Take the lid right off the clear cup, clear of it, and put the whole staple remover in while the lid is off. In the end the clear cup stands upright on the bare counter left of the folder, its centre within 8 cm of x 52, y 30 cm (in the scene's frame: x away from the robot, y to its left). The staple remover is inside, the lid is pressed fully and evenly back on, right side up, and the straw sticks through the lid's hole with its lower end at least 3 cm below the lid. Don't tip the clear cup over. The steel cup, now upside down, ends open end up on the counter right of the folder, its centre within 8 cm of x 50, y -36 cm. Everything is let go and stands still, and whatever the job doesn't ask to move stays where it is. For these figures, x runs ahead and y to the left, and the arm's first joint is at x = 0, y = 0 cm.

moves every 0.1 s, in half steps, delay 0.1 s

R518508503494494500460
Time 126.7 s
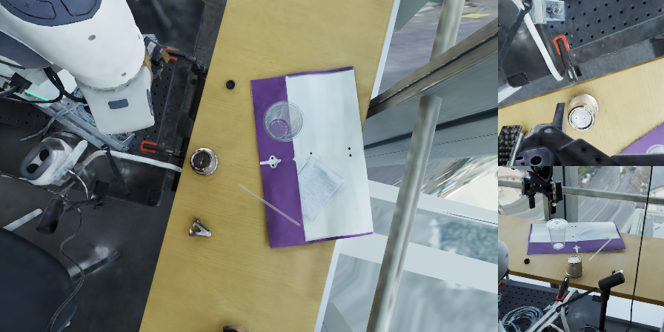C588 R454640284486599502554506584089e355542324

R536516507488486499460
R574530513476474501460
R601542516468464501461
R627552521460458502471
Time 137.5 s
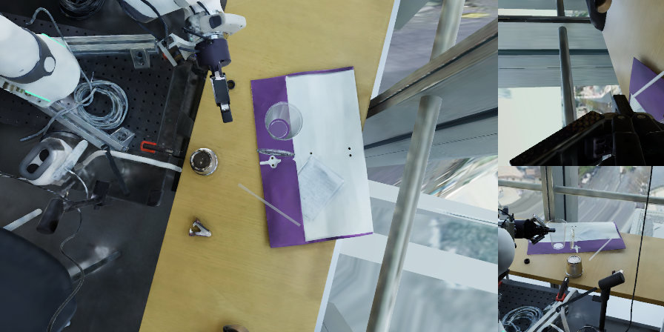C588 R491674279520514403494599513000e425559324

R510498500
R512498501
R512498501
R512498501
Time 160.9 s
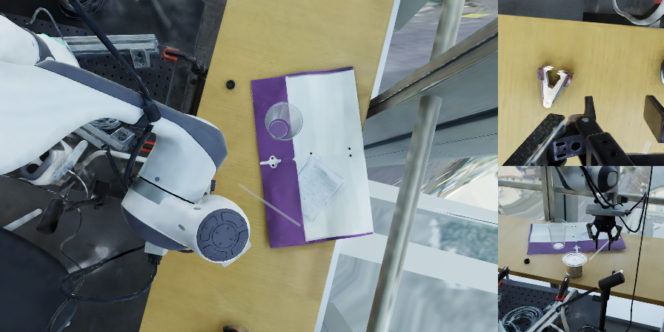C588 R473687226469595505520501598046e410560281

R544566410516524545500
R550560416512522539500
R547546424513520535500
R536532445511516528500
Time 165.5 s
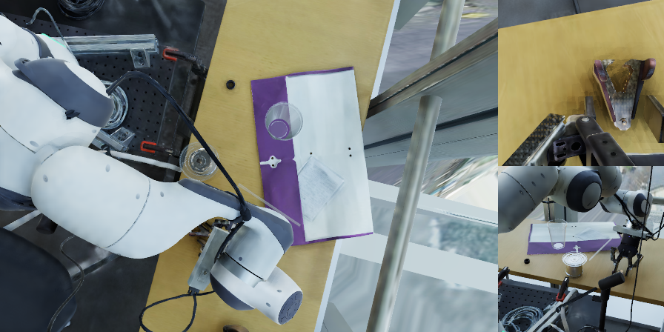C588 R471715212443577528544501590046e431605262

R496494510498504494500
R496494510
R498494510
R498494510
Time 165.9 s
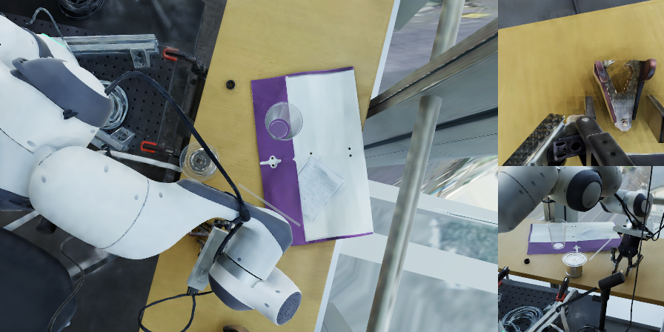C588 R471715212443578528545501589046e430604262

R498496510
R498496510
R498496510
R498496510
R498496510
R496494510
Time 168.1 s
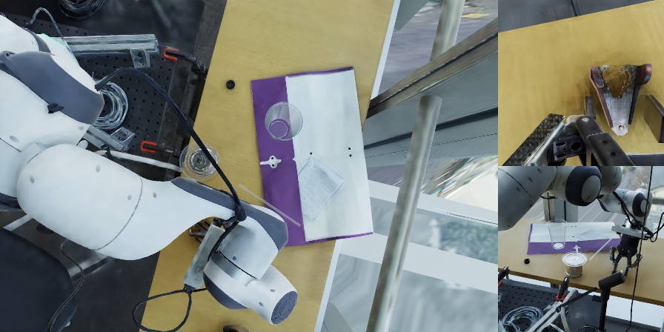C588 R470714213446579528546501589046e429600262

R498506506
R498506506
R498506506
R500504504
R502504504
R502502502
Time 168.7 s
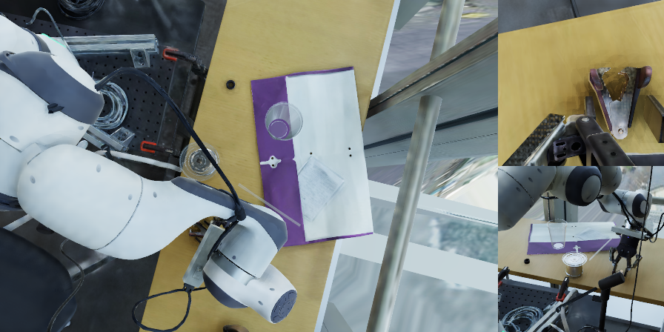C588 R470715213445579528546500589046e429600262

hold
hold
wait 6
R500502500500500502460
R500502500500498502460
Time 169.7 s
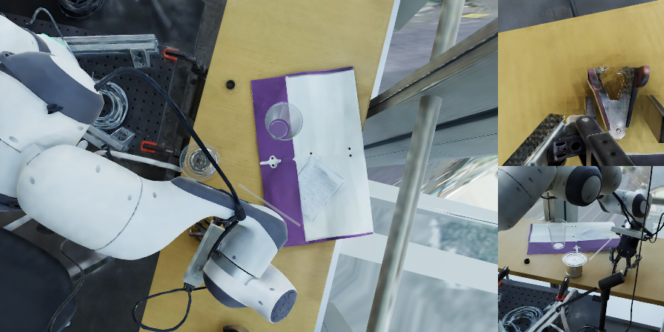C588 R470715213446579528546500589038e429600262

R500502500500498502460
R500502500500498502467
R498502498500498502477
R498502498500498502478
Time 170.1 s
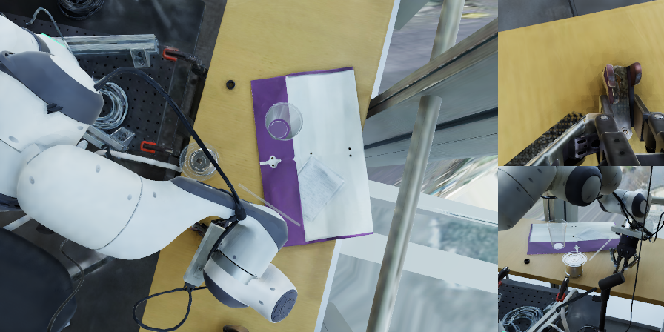C588 R470715214446579528546500589022e429599262

R498502498500498502478
R498502498500498502478
R498502498
R498502498
R498502498
R498502498
R500482500
R502462502
R506422508
R511382512
R515344519
R515324523
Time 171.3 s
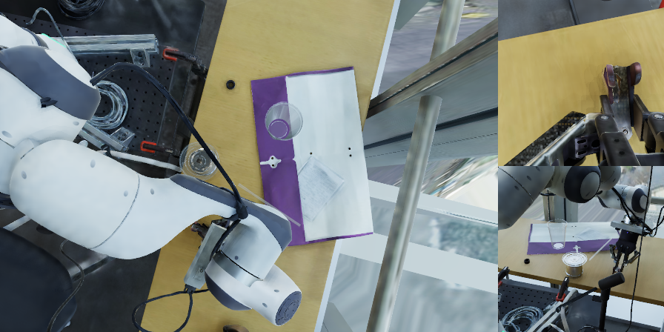C588 R473702214445579527545501589022e429594265

R515320531
R514324537500502498490
R528346559494508490490
R543364578487514481490
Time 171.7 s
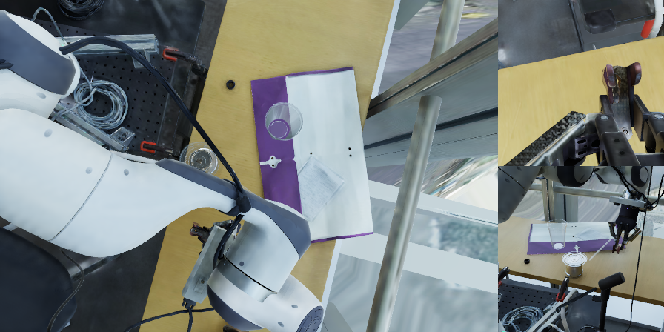C588 R478678218447581526546502589022e426581270

R560404607475522471490
R573438623466526461490
R576468635460530456490
R570486641458532454490
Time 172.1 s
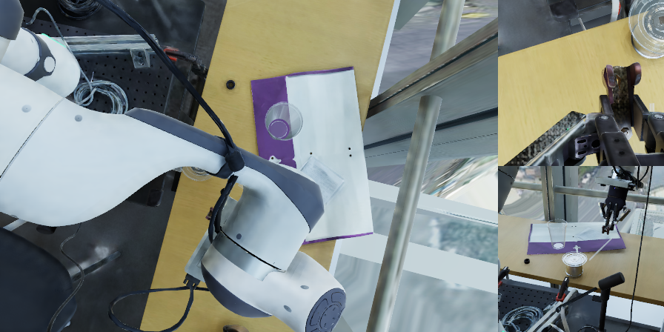C588 R493670232465592516556507583022e420567281

R566494641458532452490
R562496637458534450490
R563494633458534450490
R563492627456534450490
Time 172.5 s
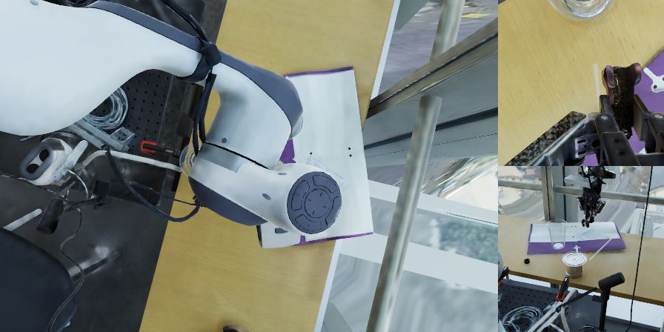C588 R508671252490599498570508571022e415556294

R565490623454532450490
R567490621454532450490
R564488609460530454490
R558488595466528457490
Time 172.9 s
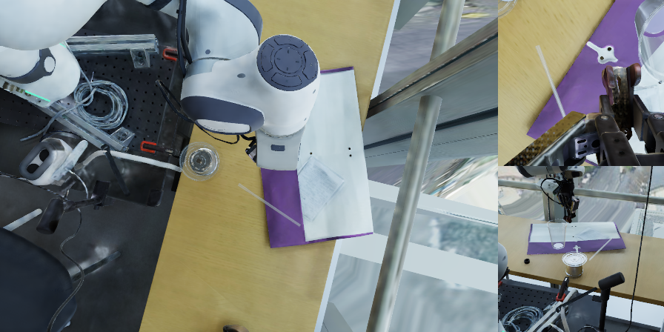C588 R520672271510596475581507559022e412551303

R545486566473522465490
R532486541481518473490
R517486515489512482490
R508486498495506488490
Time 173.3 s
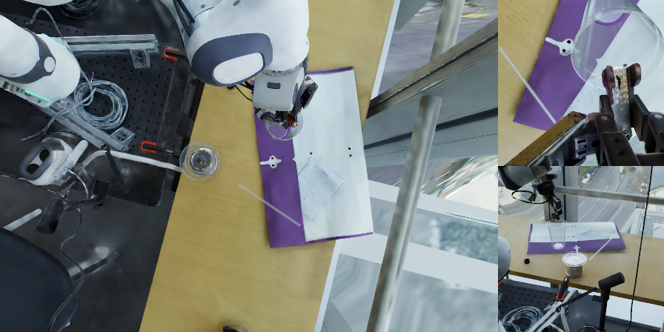C588 R525672279519592464585503552022e413551308

R502488490498504492490
R500490490
R498490494
R500490496
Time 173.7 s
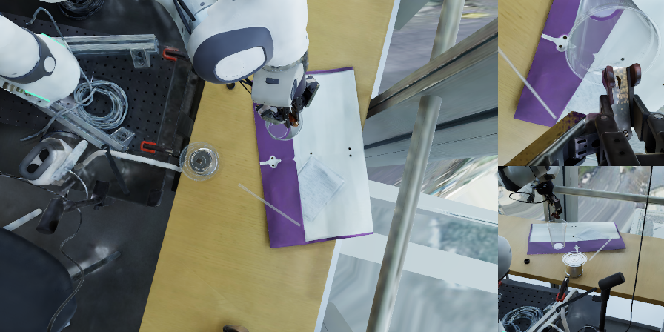C588 R526671278520591464586502551022e413551308

R500490498
R500490498
R500490498
R500490498
R498492498
R496492498
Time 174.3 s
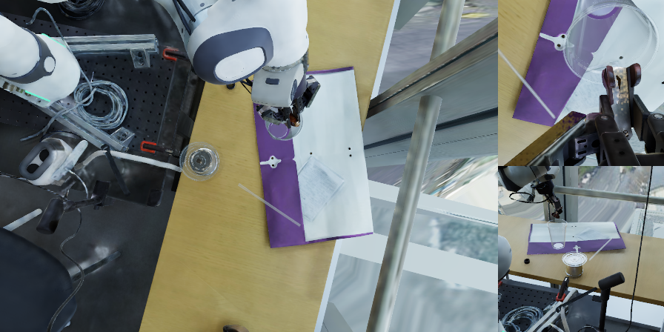C588 R526671278521591464586500550022e413551308

R494494498
R494494500
R494494500
R496496500
R496496500
R496496500
R496496500
R496496500
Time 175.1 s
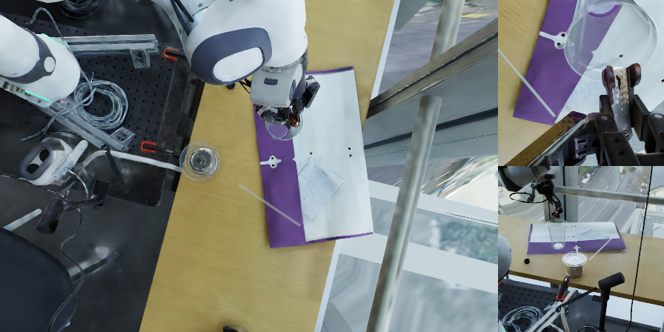C588 R526671278521591464586500550022e413551308

hold
hold
hold
hold
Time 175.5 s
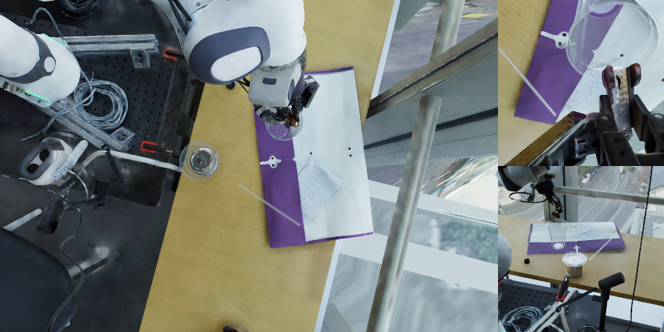C588 R525670278521591463586500550022e412550309

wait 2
R502520500
R502538500
R504562500
R506580500
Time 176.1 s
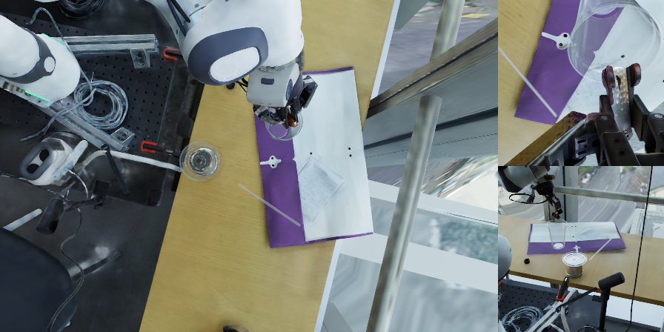C588 R524672278522590463586500550022e413551308

R508590500
R510592498
R512580499
R516566499
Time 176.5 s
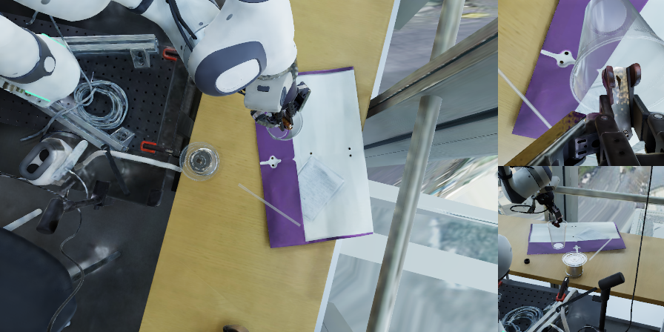C588 R523685279521591464586500551022e419555308

R518554497
R520546497
R522544495
R520542495
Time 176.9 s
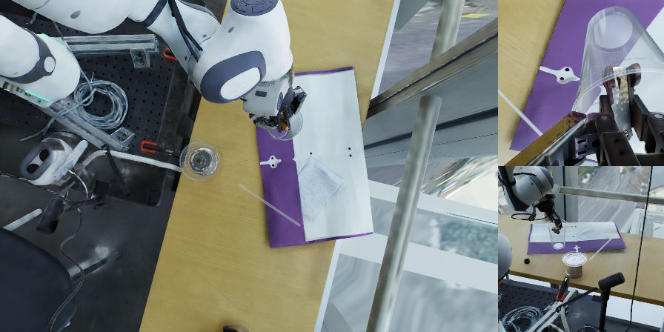C588 R523690279521591464586500551022e422557307

R520532495
R520524495
R520516495
R520510495
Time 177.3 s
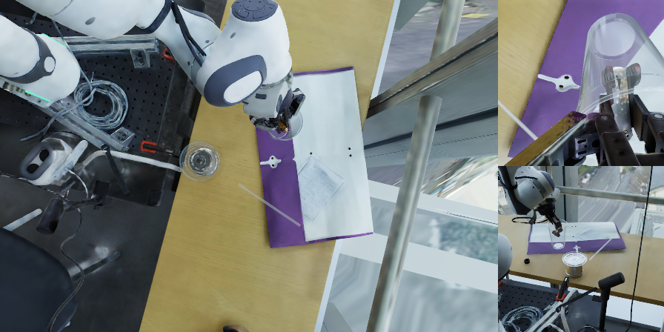C588 R523693279521591464586500550022e424559307

R518510495
R518510497
R518510497
R518510497
R516510495
R516512495
R516512495
R516512497
R516512497
R516512497
R516512497
R516512495
R514510495
R512508497
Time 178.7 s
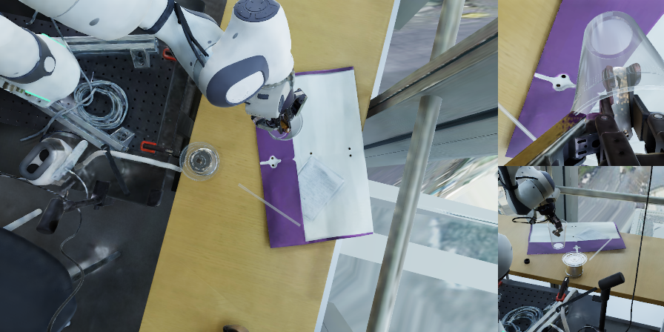C588 R525694278521591464586500550022e425559307

R508506498
R506508498
R504508498
R504508498
R504506498
R504506498
R504506498
R504506498500500502514
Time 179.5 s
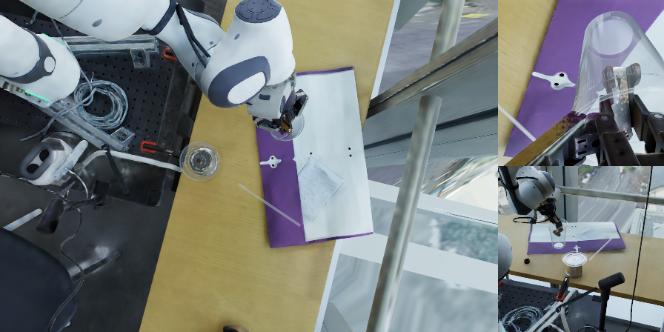C588 R525694278522591464586500550022e425560307

R504506500500500502513
R504506500500500502513
R504506500500500502505
R502504500
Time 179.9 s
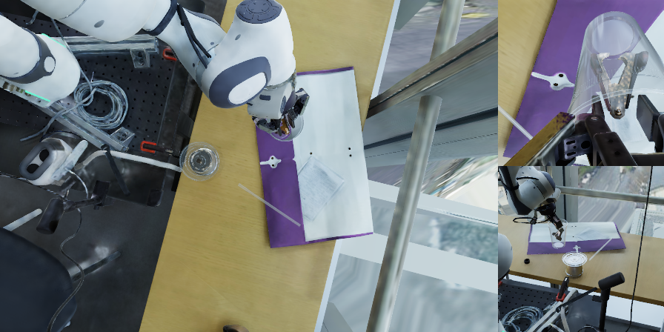C588 R525694278521591464586500551035e425560307

hold
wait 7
R500480500
R500458500
R500428502502500504500
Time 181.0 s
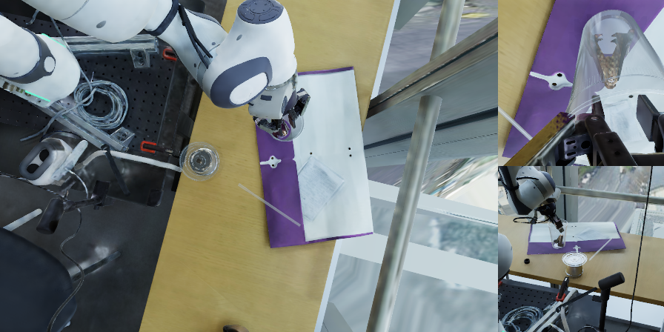C588 R526694278521591464586500550035e425559307

R498402504504500504500
R505410516519500519500
R511428528533500533500
R520458539544500544500
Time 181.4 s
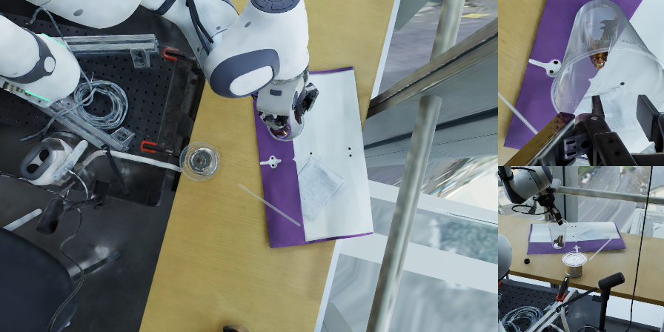C588 R528683280514594470587503548035e423558306

R532482543550500548500
R535512533540498538500
R535538523531498525500
R528556509519498515500
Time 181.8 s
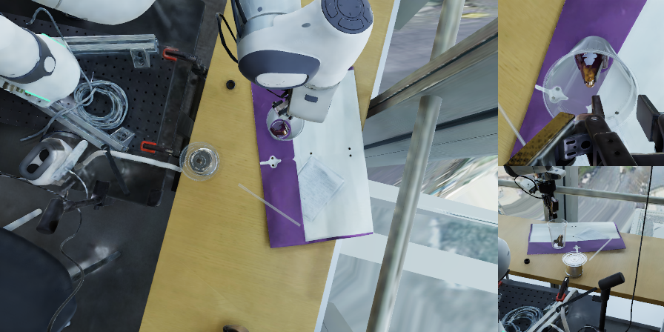C588 R530681287494599489586511549035e427562303

R516560503512498508500
R510548498508500504500
R506536498
R506518496
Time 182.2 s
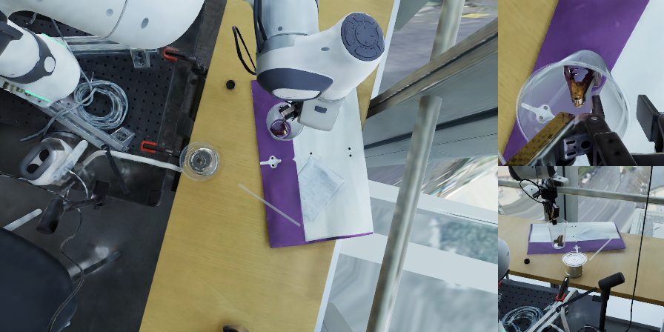C588 R532691288489599493586513550035e433568301

R506504496
R508496494
R506492494
R506492494
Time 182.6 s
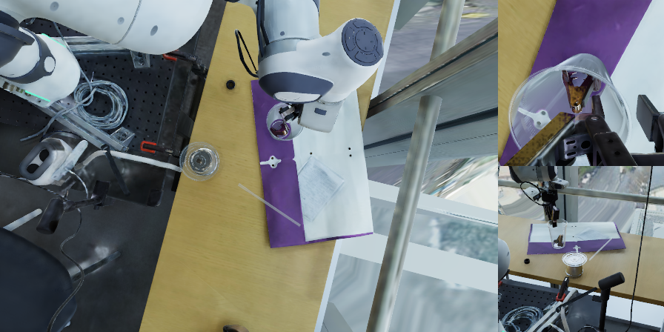C588 R532692288489599494586513550035e434570300

R504494496
R504494496
R504494496
R504494496
R504494496
R504494496
R504494496
R502496496
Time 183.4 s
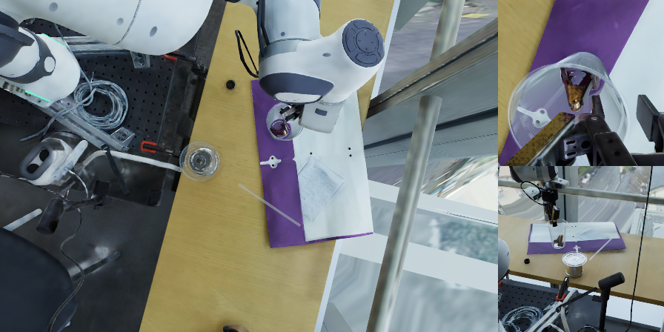C588 R532691287489599494586512550035e434570300

hold
hold
hold
hold
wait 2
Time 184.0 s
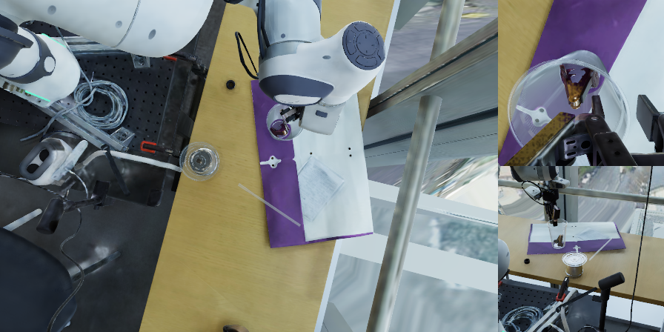C588 R533691287490599495586511550035e434570300

hold
hold
hold
R496500502498500500466
R496500502498500500466
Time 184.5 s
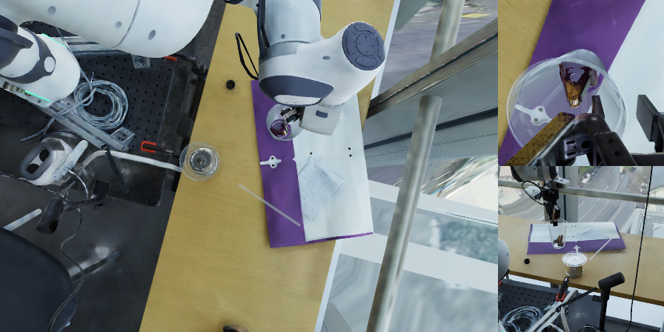C588 R533691287490599495586511550031e434570300

R496500502498500500469
R496500500498500500479
R496498500498500500489
R496498500498500500495
